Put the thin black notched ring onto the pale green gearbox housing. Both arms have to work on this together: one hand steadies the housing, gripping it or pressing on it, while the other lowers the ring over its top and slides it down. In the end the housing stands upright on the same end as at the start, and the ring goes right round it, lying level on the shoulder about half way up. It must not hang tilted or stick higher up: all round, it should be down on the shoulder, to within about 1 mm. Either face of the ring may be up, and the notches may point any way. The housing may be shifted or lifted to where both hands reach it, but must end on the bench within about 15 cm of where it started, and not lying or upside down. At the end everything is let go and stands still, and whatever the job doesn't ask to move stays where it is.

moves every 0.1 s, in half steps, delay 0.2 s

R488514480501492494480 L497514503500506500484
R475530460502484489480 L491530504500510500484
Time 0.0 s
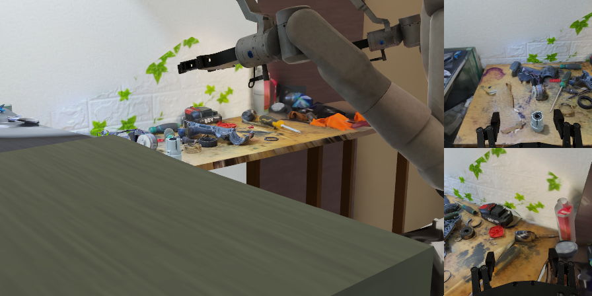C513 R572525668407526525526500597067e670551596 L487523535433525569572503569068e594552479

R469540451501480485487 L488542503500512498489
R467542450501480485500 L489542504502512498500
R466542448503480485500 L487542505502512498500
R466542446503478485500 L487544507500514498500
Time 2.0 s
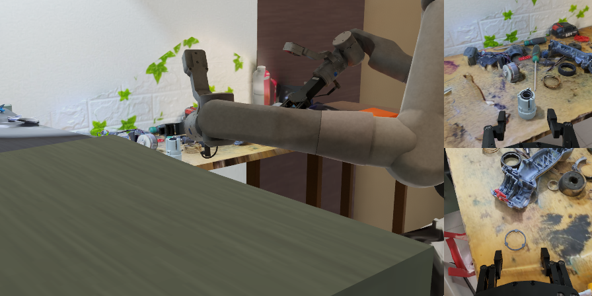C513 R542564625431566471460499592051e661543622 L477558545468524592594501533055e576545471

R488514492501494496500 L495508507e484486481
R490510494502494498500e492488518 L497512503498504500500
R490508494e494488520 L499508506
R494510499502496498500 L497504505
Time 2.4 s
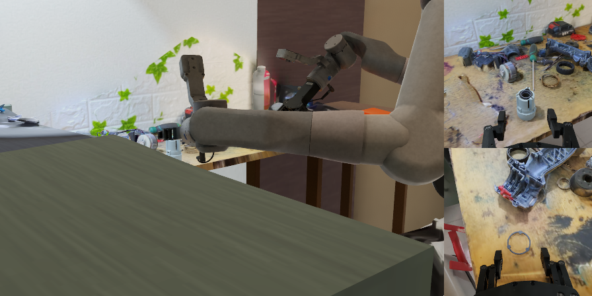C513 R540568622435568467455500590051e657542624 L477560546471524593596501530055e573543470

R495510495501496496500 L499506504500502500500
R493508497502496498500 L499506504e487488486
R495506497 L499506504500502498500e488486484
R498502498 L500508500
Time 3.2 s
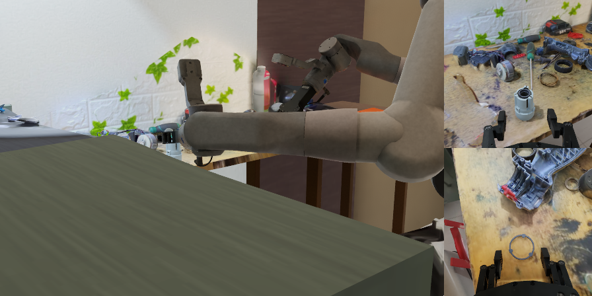C513 R538570622437570466453500588051e655540626 L477561547473524593596500528055e571542469

hold
R491506496 L496518511
R484510493 L494538522
R484514491 L494544530
R485514495 L493542532
R489516494 L491534533
R491514496 L492526530
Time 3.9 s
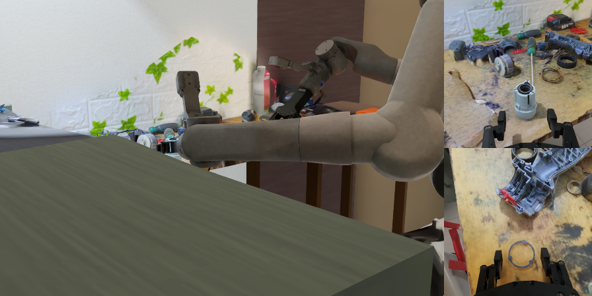C513 R535573621437570466453500588051e653541625 L475569552473524593596500528055e569542473

R495512497e495496505 L493520526
R498506498e497496507 L498512517
R501504504 L497506515
R501504504 L495506515e488494503
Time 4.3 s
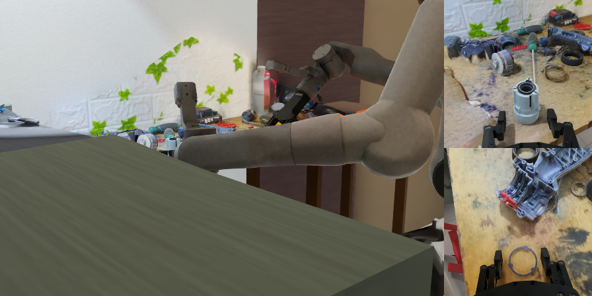C513 R534575619437570466453500588051e652541625 L474574557473524593596500528055e566542477

R501504504 L498506517e488494503
L498508511
L496506511
L497504513
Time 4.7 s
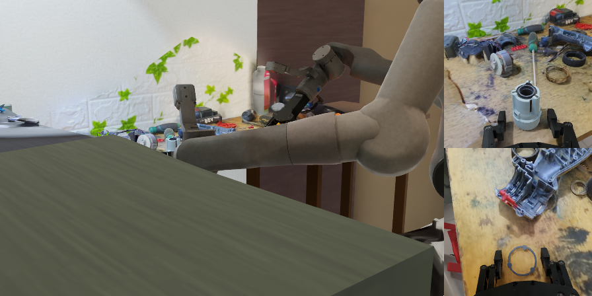C513 R534575620437570466453500588051e652541625 L473575560473524593596500528055e565541478

R502502502 L497504515
L498504511
L501502504
L500500502
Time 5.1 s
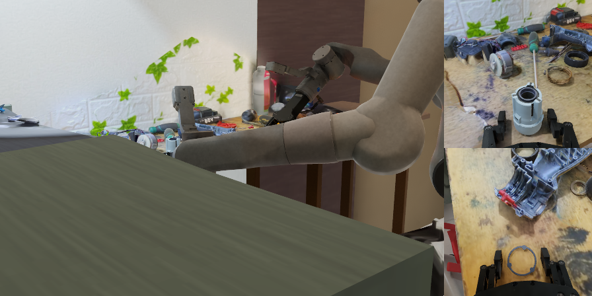C513 R534575620437570466453500588051e652541625 L472576562473524593596500528055e564541480

hold
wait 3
R500502500500500498479 L500500502500500502467
R500500500500500498479 L500500500500500502467
R498500500500500500487 L502500500500500500478
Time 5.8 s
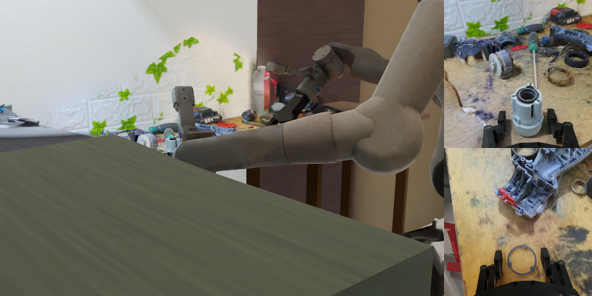C513 R534576620437570466453500588040e652541625 L472576562473524593596500528040e564541480

R498500500500500500494 L502502500500500500487
R498500500500500500494 L500502498500500500487
R500498500500500500494 L500502498500500500487
R497476497498496500504
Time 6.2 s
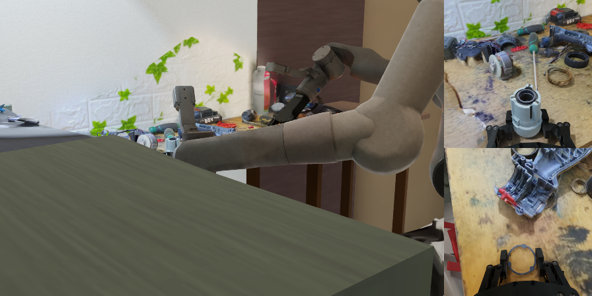C513 R534576620437570466453500588037e652541626 L472576562473524593596501528036e564541480

R494454493498494502500
R481438486499494504500 L514494509500506498490
R472436473499494504500 L529486518500510498490
R471446471499494504500 L529482520500510500490
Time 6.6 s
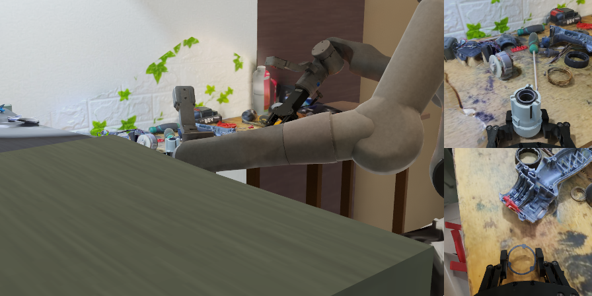C513 R532568618438569463450501586037e649539627 L474575563475524594597500526036e564541480

R465456462497492505500 L529488520500510502490
R457462454497492505500 L534492525500512502490
R460468457497494503500 L532494524500512500490
R460476455497494503500e461488498 L534496525502512500490
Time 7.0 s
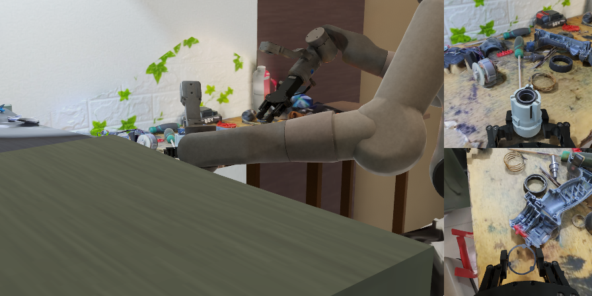C513 R525560610438567459446500584037e642537627 L480574568482525595598500518036e565542480

R454480449497494505500e456488493 L535498527502512500490
R457482454499494504500 L532496526500510502490
R456486450498492502500 L530502524500510502490
R452490447497492503500 L534510523500512500490
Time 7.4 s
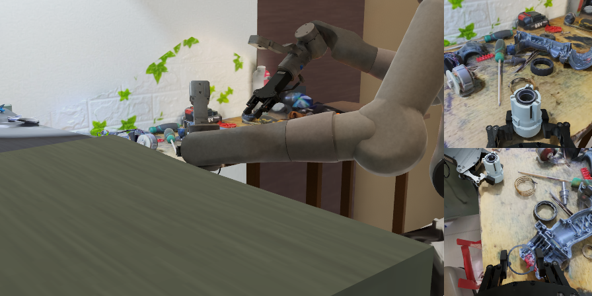C513 R518557603438565456443501582037e635536626 L486574572489524596599500512036e565542481

R456490450497492505500 L529510520500510500490e493496497
R457494452499494504500 L511502512e492494493
R452498449498494502500 L500502502
R456496450497492503500
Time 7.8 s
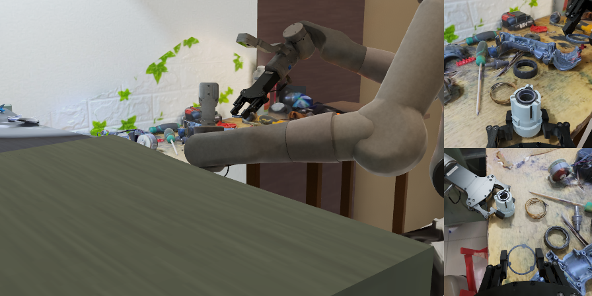C513 R508556592439563452439500579037e626534621 L492576576495524597600500505036e565542481

R457498452497492505500
R456502450499494504500
R461504451498494502500
R475500471
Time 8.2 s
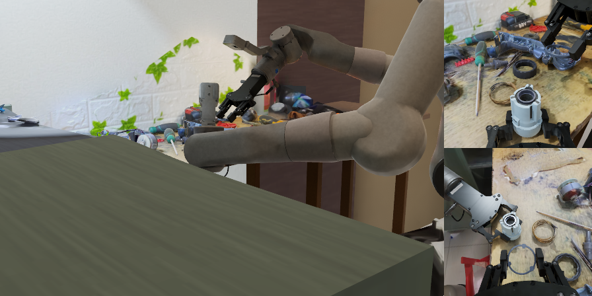C513 R500557582439560448435500576037e619532617 L491576576495524597600500505036e565542481

R479500478498498500500e482482502
R478502476498496502500e480480504 Le492492490
R480504482 Le491492488
R484502483
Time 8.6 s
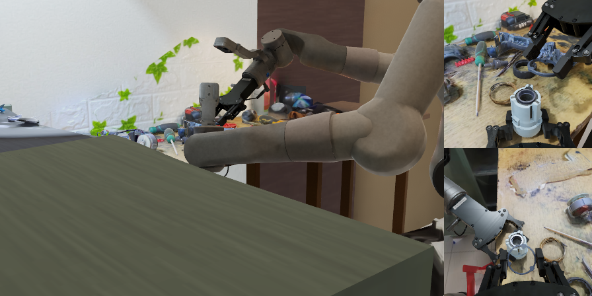C513 R496558578440559446433500575037e615529614 L491576576494524597600500506036e565542480

R486498483498498502500
R488498484
R489498486e487484507
R489498486500496500500e488480511
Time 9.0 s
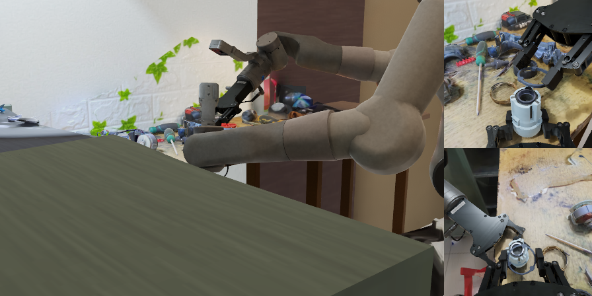C513 R493559575440558445433500574037e612527614 L491576575495524597600500506036e564541479

R491502496
R490500492
R494496489
R497496495
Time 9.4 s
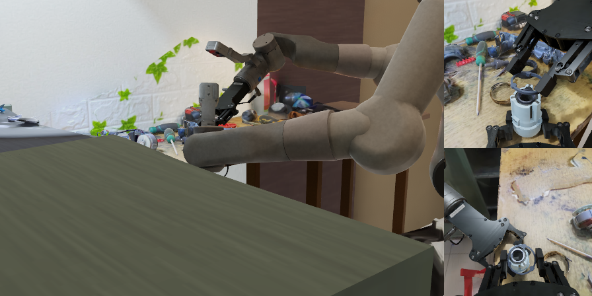C513 R491560574441559445432500573037e610525614 L491576575495524597600500506036e564541479

R499496496
R499496496
R499496496
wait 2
R501498496
R503498493
R503506495
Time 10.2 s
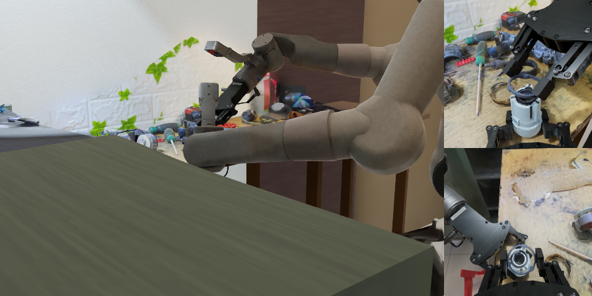C513 R491559573441559445432500573037e610525614 L491576575495524597600500506036e564541479

R502514498
R502514498
R502514498e503494512
R502516498e499490515
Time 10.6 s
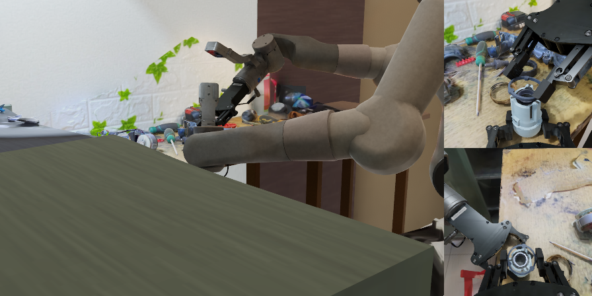C513 R492560573441559445432500573037e610525614 L491576575495524597600500506036e564541479

R500518508505500497500
R497520505509500492500
R498526502512500487500
R503524503510500490500
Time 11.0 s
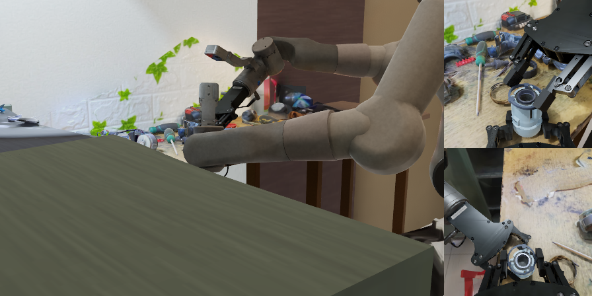C513 R491562572442560445431500573037e609523615 L491576575495524597600500505036e564541479

R505528503508500490500
R505532503510502488500
R505536505512502487500e486478501
R508536507508502490500e491482506
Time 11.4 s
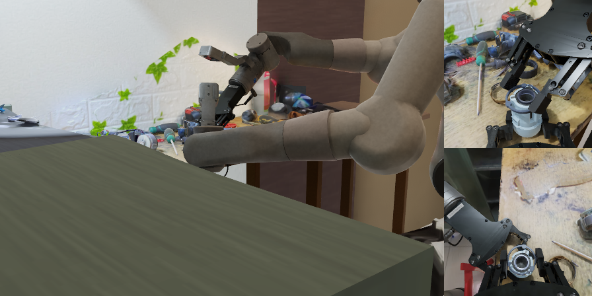C513 R490563571445566448431500572037e606520614 L491576575494524597600500506036e564541479

R510538508507500492500 L505502503
R510542508505502493500 L505502503
R510542510505502495500 L505500503
R512544510505502495500 L505500503
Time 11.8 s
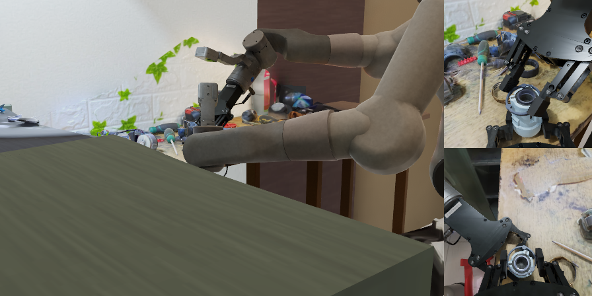C513 R490563571447568449431499572037e604517614 L491576575494525597600501506036e564541479

R512542510505502493500 L505500503
R512540510505502493500 L505500503
R512540510505502493500 L505500503
R513540512505502493500 L505500503
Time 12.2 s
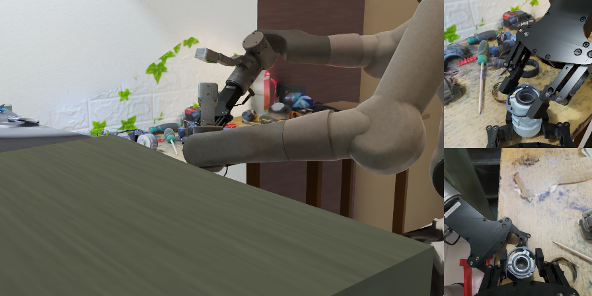C513 R489564570447568449431499572037e604517614 L491576575494525597600501506036e564541479

R513538512505502493500 L505500503
R512538510505502493500 L505500503
R512538510505502493500 L505500503
R513538512505502493500 L505500503
R513538512505502495500 L505500503
R512538510505502495500 L505500503
R512538510503502493500 L505500503
R513538512503502493500 L505500503
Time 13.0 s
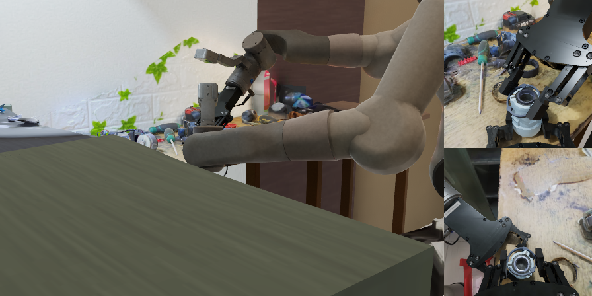C513 R489564570447568449431499572037e604517614 L491576575494525597600501506036e564541479

R513536512505502493500 L505500503
R513536512505502493500 L505500503
R513536512505502493500 L505500503
R510514508498502500500 L505500503
R507494505493502506500 L505500503
R508494507486502511500 L505502503
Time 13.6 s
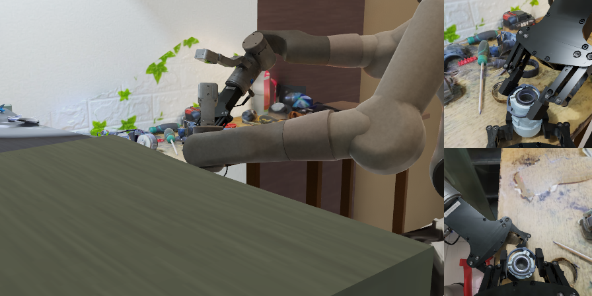C513 R490564570446567449431499572037e605518614 L491576575494524597600501506036e564541479

R505492505481502518500
R505498505480502521500 L495502497
R506504507479500519500 L495500497
R506506507488500509500e519512510 L495502497
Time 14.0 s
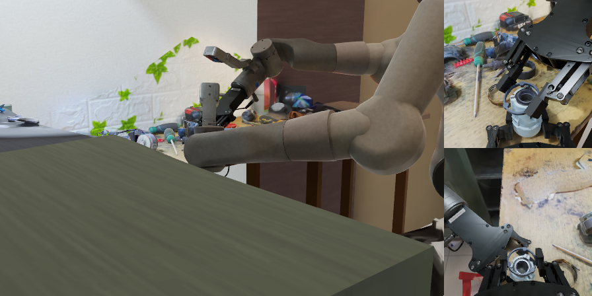C513 R490562571437551441431499572037e610523617 L492576576495524597600500505036e564541479

R504508507e508502510 L493502495
R501502504 L493500495
L493502495
L493502495
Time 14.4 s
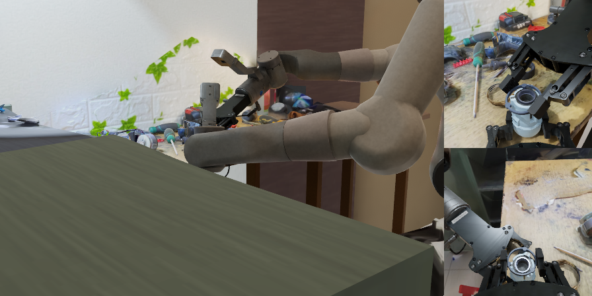C513 R491563571436548440431500573037e613526617 L492576576496524597600500505036e564541479

R499502504 L493500495
R499502504 L493502495
L493502495
L493502495
L493502495
L493500495
L495500495
L495502497
R500498502505500495500 L495502497
R500494502512500489500 L495500497
R502492500510500492500 L495500497
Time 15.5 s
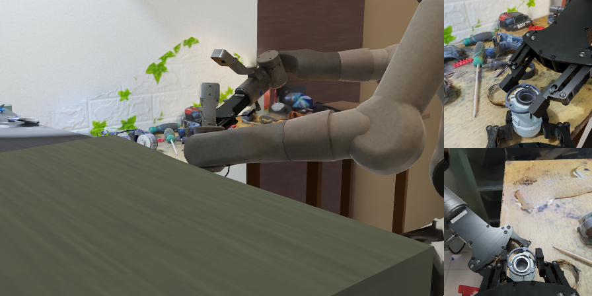C513 R491563572437550441431500573037e612525618 L492576576495524597600500505036e564541479

R502494498 L495500497
L495500497
L495500497
L495500497
